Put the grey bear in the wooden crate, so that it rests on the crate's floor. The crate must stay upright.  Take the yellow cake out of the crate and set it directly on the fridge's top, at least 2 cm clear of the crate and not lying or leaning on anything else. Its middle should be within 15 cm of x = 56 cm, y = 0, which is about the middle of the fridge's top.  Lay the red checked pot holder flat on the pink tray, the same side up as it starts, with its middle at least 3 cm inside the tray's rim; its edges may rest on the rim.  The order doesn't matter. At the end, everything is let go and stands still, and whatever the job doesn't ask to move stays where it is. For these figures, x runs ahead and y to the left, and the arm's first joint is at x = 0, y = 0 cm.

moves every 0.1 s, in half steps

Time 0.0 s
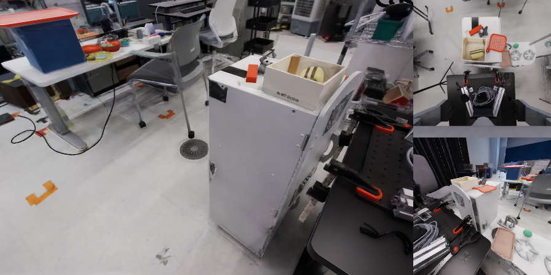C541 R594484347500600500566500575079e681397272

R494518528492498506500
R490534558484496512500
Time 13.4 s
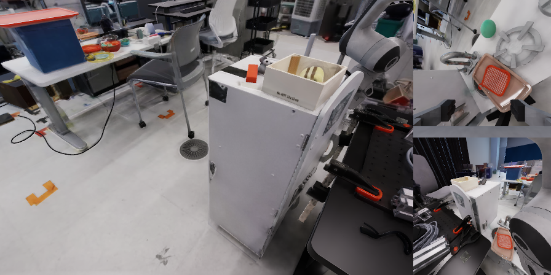C541 R624609432443582492581558510079e640469372

R488388484498512486500
R486386484498510486500
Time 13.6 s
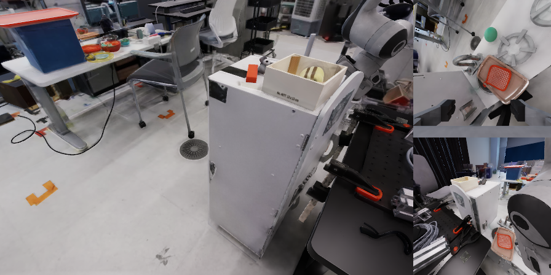C541 R623597431447584494584554506079e637456370

R488388486498510486500e482390466
R490390486498512486500e488394460
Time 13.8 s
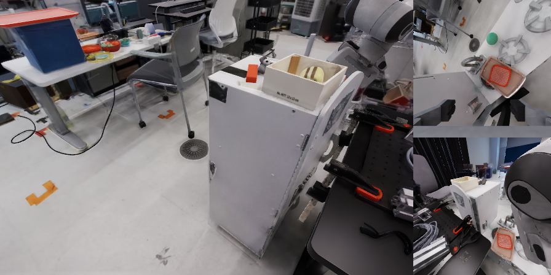C541 R621585430451587495587549502079e634445366

R490390484496512486500
R488390484496510486500
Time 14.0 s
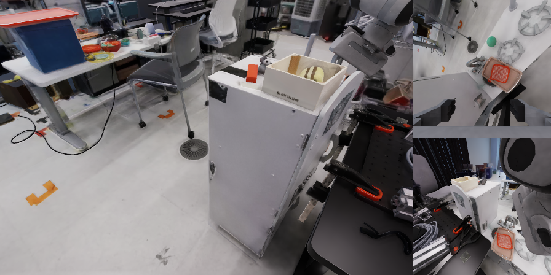C541 R620573429455589497589545498079e633435361

R486390484498510486495
R486390482498512486495
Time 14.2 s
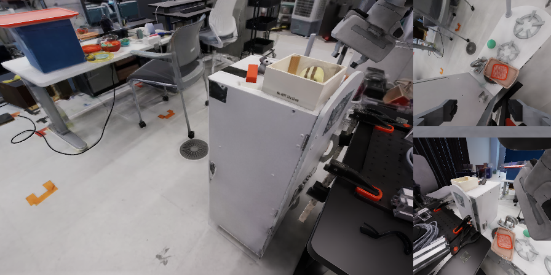C541 R618561427459591498591541494072e631425354

R480394472498512484500
R472396468496512484500
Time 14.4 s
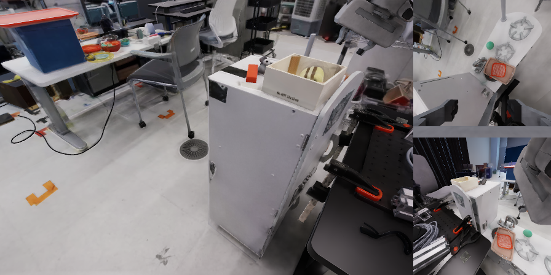C541 R616550425463593499592536489071e631417346

R456408452496514482500
R452418444498514482500
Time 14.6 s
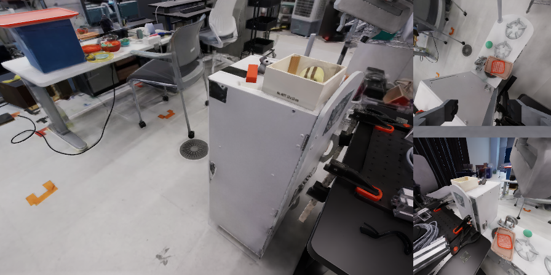C541 R611540419469595500594531483071e630410337

R442436430498514482500
R436448424498514482500
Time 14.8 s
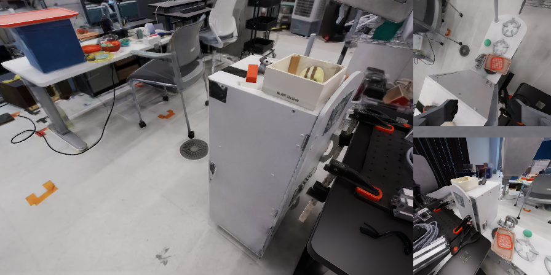C541 R604533412474597500594525478071e630404329

R434466422498514484500
R430478420500514484500
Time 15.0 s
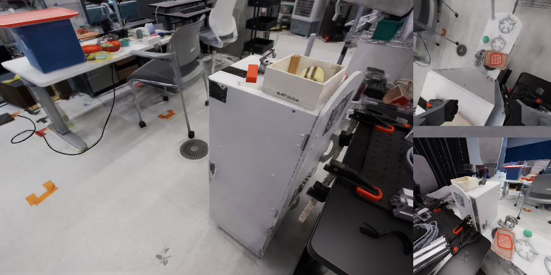C541 R597530403479598500594520473071e630401322

R430488418498512486496
R428488418500512486500
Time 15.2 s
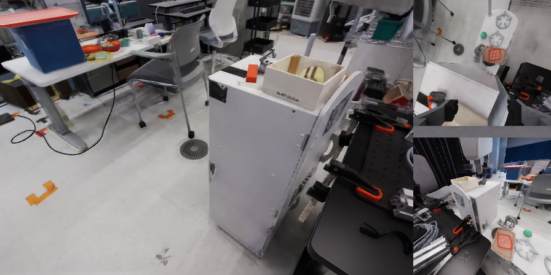C541 R589529394484599500594515469067e630399317

R428488422500512486500
R430488422500512486505
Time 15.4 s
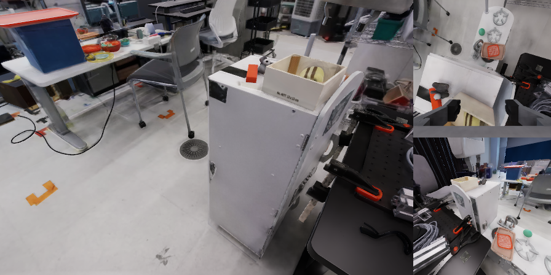C541 R581528385489599501593510464064e629398313

R434490428500510488500
R440490434500510488500
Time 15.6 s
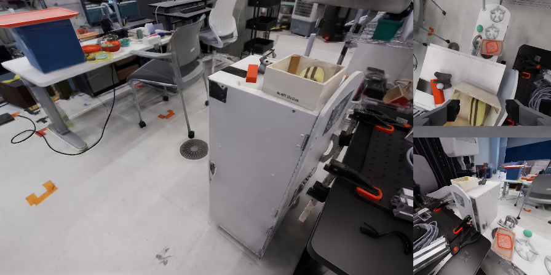C541 R574527377493600501592506461065e629398310

R450492444498508490500
R454492450498506490500
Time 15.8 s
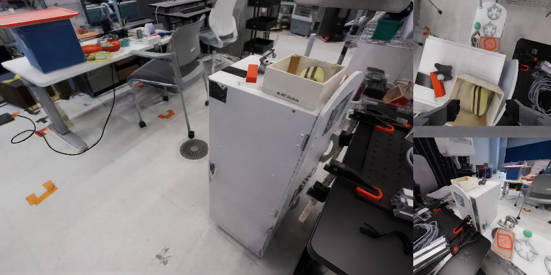C541 R569527371497600500591503458065e628397308

R462492464500506492500
R466492470502506494500
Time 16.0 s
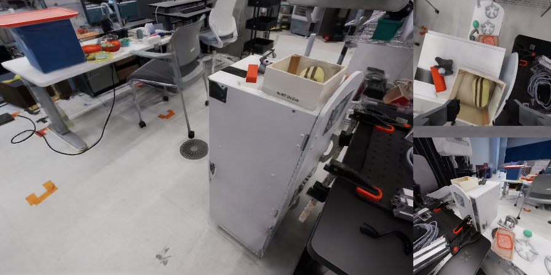C541 R565526367499600500590500456065e628397306

R482496486
R496498500
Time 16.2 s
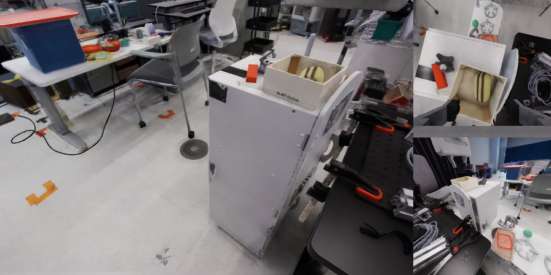C541 R563526365500600500589500455065e627397306

R502498508
hold
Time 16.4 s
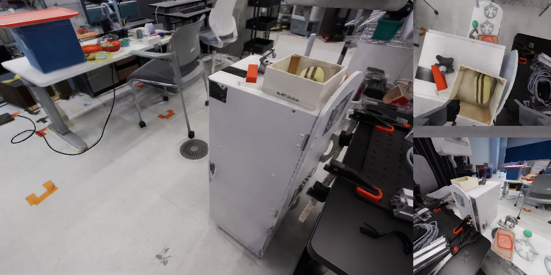C541 R564526366500600500589500455065e627397306

hold
hold
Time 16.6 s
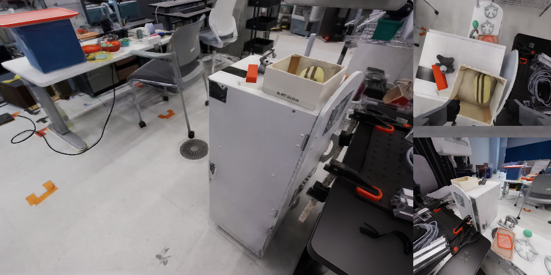C541 R563526366500600500590500456065e627397306

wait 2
R500530502
R500562502
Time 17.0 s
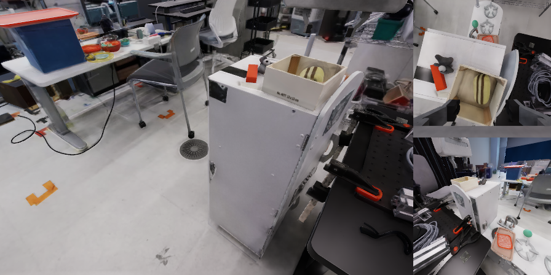C541 R564529366501600500590499455065e625399306

R498556502
R496550502
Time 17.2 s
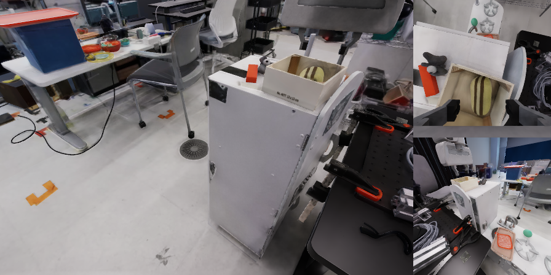C541 R564535366501600500590499455065e618402307

R496548502
R502548504
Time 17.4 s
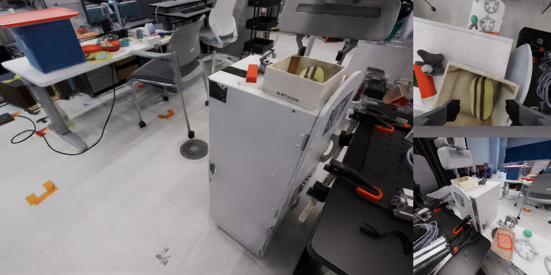C541 R564541366501600500590499455065e616404308

R496546504
R488534502
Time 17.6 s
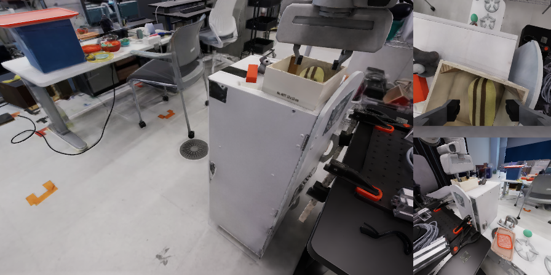C541 R563544366501600500590499456065e612407310

R490540508
R490544510
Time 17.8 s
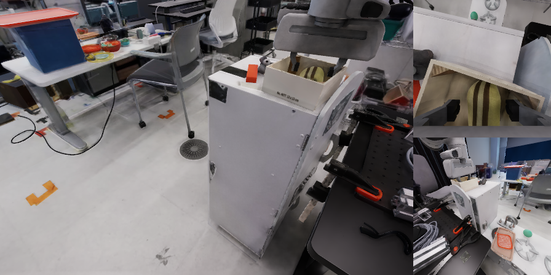C541 R563549367501600500590499455065e608409311

R488528504
R494520502
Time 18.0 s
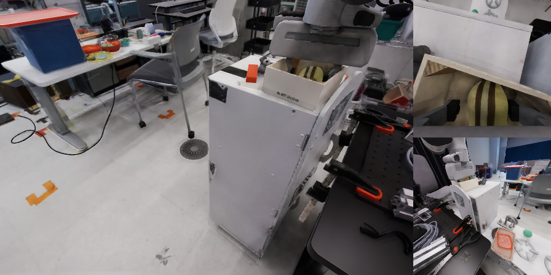C541 R561552367501600500590499456065e606411312

R500510502500500502495
R500506502500498500495
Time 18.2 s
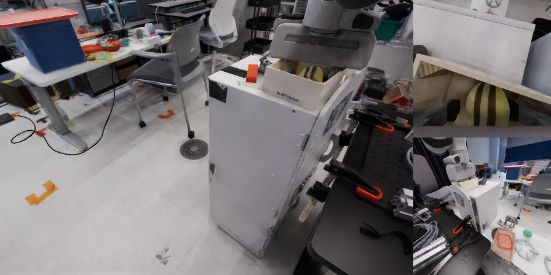C541 R562553367500600500590500456060e606412313

R498500500500498500494
R500500500500500500494
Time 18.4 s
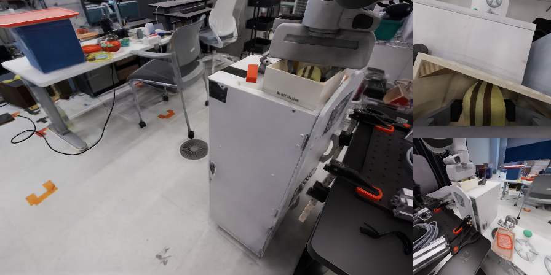C541 R561553367501600500590499456055e606412313

R500500500500500500494
R500500500500500500494
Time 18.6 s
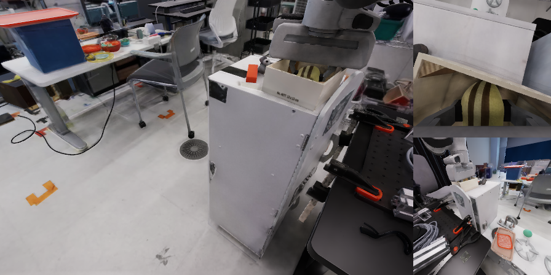C541 R561553367500600500590499456047e606412313

R500500500500500500494
R500500500500500500494
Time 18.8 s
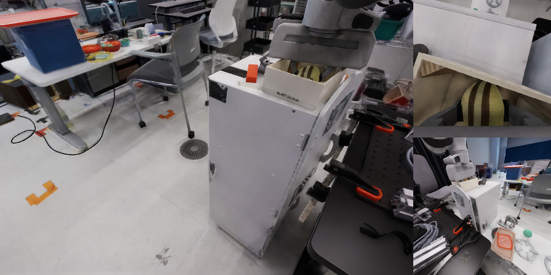C541 R561552367501600500590499456042e606412313

R500500500500500500494
R500500500500500500495
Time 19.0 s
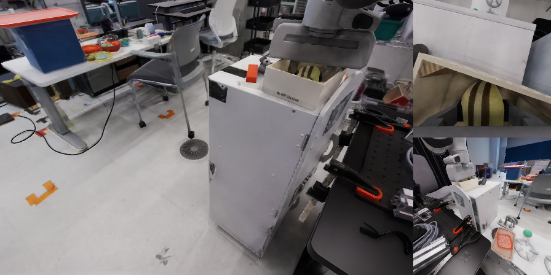C541 R561552367501600500590499456042e606412313

R500500500500500500495
R496466500500500500507
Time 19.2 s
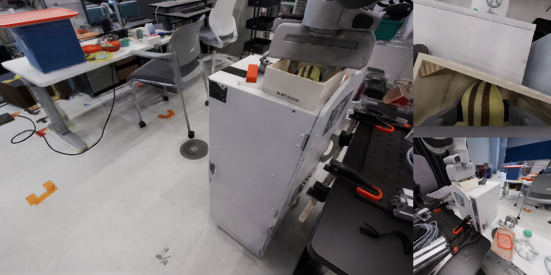C541 R561552367501600500590500456042e606411312

R494430498
R496392496
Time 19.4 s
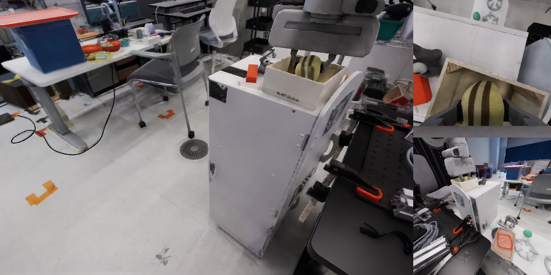C541 R560543367500600500590500456042e611407309

R504386496
R506436500
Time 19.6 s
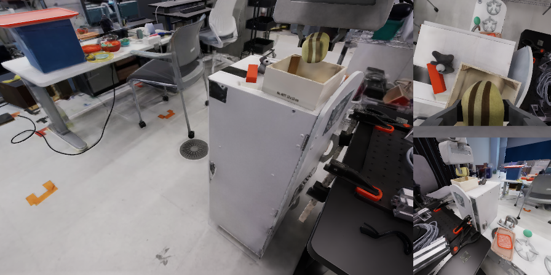C541 R560532367500600499590500456042e618402307

R504484498
R504514500
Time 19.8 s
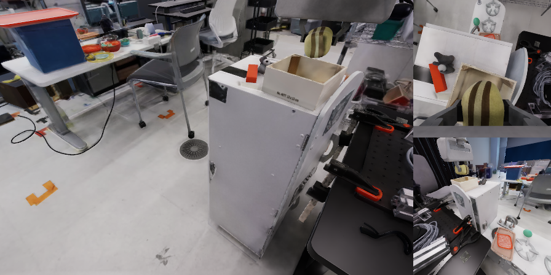C541 R561532367501600500590499456042e620401306

R500506500
R498496500
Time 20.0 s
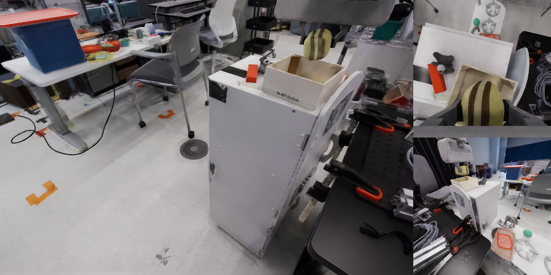C541 R561532367501600500590499456042e619401306

hold
hold
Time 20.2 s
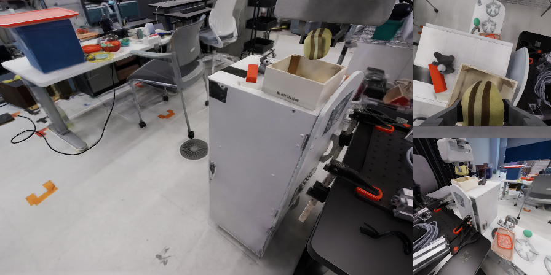C541 R561532367501600500590499456042e619401306

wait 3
R510500514500484500500
R522500528500466500500
